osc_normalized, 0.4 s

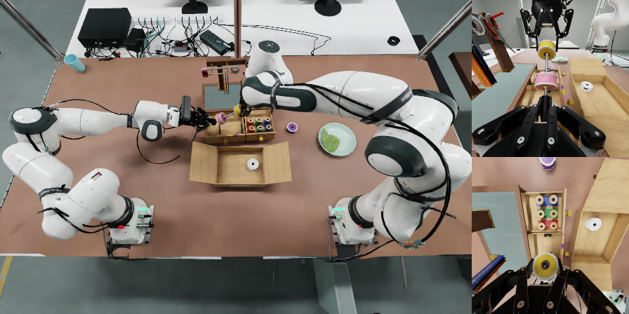R 444 -8 216, -1 23 -97, -100 -6 0, 57. L 432 133 132, 7 -90 -42, -100 -7 -1, 18. Camera -110 8 1027, 37 1 -93, 0 -100 -1

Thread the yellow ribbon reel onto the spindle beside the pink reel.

[0.003, 0.022, -0.013, 0.000, 0.000, 0.000, 0.61, -0.002, 0.000, 0.002, 0.000, 0.000, 0.000, 1.00]
